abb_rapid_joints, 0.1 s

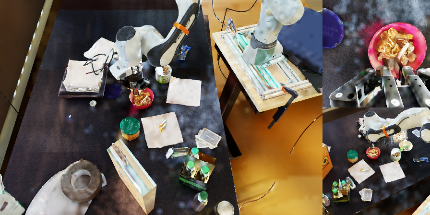R joints -9 45 17 -88 -15 129 -47, 694 69 93, -2 0 -100, -88 48 2, 16. Camera 811 755 1016, -18 -51 -84, -95 32 1
MoveAbsJ [-8.5,44.6,17.0,-88.2,-15.4,128.6,-47.0], vmax, fine, tool0;
g_MoveTo 16.0;

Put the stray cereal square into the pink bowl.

MoveAbsJ [-9.6,42.8,16.8,-93.8,-15.9,133.3,-47.0], vmax, fine, tool0;
g_MoveTo 16.2;
